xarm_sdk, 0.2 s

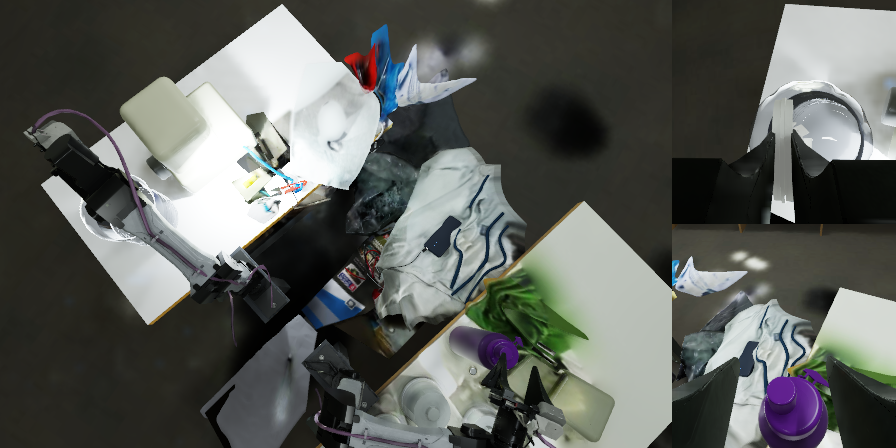R 325 -361 377, 92 39 -7, 39 -92 -3, 65. L -78 553 385, -35 76 -55, 93 19 -31, 10. Camera 153 -1 1256, 12 12 -99, 72 -69 0
right.set_servo_cartesian([324.8, -360.6, 377.3, -156.0, -85.5, -1.2])
right.set_gripper_position(634)
left.set_servo_cartesian([-78.1, 553.0, 384.5, -150.4, -50.5, 78.2])
left.set_gripper_position(97)

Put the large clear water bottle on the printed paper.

right.set_servo_cartesian([324.8, -360.4, 377.1, -157.2, -85.6, 0.1])
right.set_gripper_position(642)
left.set_servo_cartesian([-63.3, 503.6, 442.7, -156.3, -61.3, 81.3])
left.set_gripper_position(0)
